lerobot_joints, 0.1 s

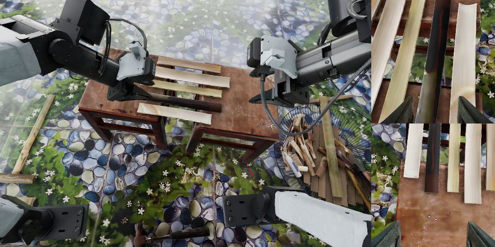R joints -5 76 82 -84 -31 -87, 247 -228 391, 22 49 -84, 97 -14 17, 59. L joints -29 97 75 -40 39 57, 299 9 310, 2 -73 -69, -99 6 -9, 40. Camera 29 -47 714, 39 -8 -92, -6 -100 6
{"right_j1.pos": -5.4, "right_j2.pos": 76.4, "right_j3.pos": 81.6, "right_j4.pos": -83.7, "right_j5.pos": -30.8, "right_j6.pos": -86.7, "right_grip.pos": 60, "left_j1.pos": -28.6, "left_j2.pos": 97.0, "left_j3.pos": 74.7, "left_j4.pos": -40.0, "left_j5.pos": 38.8, "left_j6.pos": 57.0, "left_grip.pos": 40}

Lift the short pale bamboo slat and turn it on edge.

{"right_j1.pos": -5.1, "right_j2.pos": 76.5, "right_j3.pos": 82.0, "right_j4.pos": -84.5, "right_j5.pos": -31.4, "right_j6.pos": -86.5, "right_grip.pos": 59, "left_j1.pos": -29.0, "left_j2.pos": 97.5, "left_j3.pos": 75.8, "left_j4.pos": -41.1, "left_j5.pos": 41.5, "left_j6.pos": 59.1, "left_grip.pos": 40}
